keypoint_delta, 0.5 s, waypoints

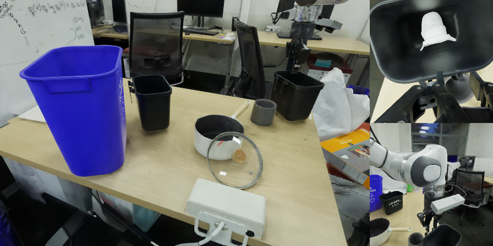R 420 254 817, 2 100 -3, 2 -3 -100, 39. Camera 465, 1 53 85, 100 -2 0

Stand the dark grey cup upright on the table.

R393567423526498504464502509
